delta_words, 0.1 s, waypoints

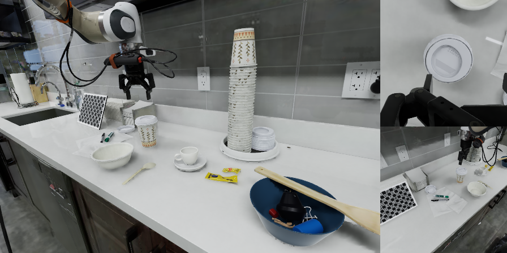R -223 148 810, -1 100 0, -96 -1 28, 88. Camera 361, -2 33 94, 100 6 0

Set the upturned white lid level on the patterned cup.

done
